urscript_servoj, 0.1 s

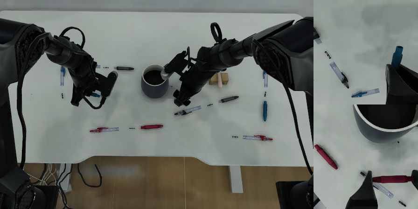R joints 30 136 -69 26 20 -47, 332 -65 50, 6 22 -97, 82 -57 -8, 70. L joints -13 128 -59 25 21 70, 342 240 48, 9 11 -99, -95 32 -5, 10. Camera -62 24 826, 42 0 -91, -1 -100 0
servoj([0.5277, 2.3696, -1.2075, 0.4492, 0.3420, -0.8238]) # right
rq_move(77) # right
servoj([-0.2333, 2.2416, -1.0359, 0.4283, 0.3727, 1.2230]) # left
rq_move(230) # left

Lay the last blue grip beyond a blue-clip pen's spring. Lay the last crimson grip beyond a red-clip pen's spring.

servoj([0.5148, 2.3365, -1.1363, 0.4208, 0.3631, -0.6300]) # right
rq_move(103) # right
servoj([-0.1960, 2.2306, -1.0272, 0.3596, 0.4017, 1.0824]) # left
rq_move(254) # left
